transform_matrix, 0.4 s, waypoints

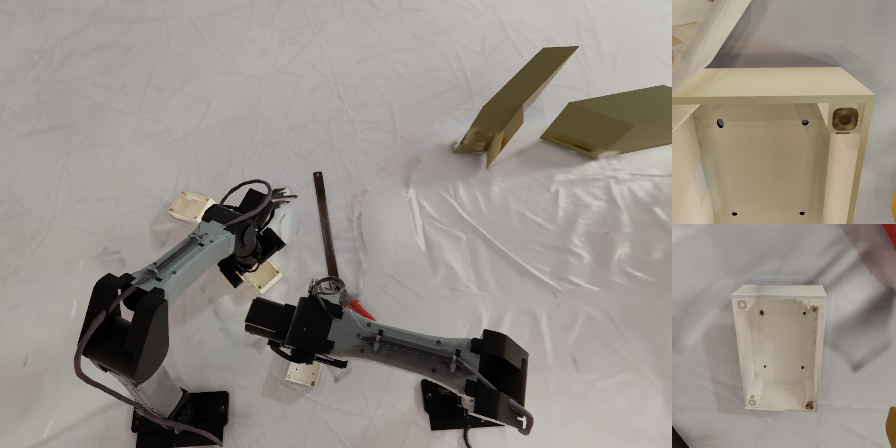R 115 21 129, 1 7 -100, -32 -95 -7, 94. L 316 152 33, 2 -1 -100, 64 -76 2, 94. Camera 42 -28 886, 39 -2 -92, -6 -100 0
right matrix: 0.949 -0.316 0.014 0.115 -0.316 -0.946 0.068 0.021 -0.008 -0.069 -0.998 0.129; gripper: 0.094
left matrix: 0.765 0.644 0.019 0.316 0.644 -0.765 -0.006 0.152 0.011 0.017 -1.000 0.033; gripper: 0.094

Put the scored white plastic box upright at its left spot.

right matrix: 0.949 -0.316 0.014 0.115 -0.316 -0.946 0.068 0.021 -0.008 -0.068 -0.998 0.129
left matrix: 0.759 0.651 -0.007 0.308 0.651 -0.759 0.005 0.155 -0.002 -0.008 -1.000 0.024
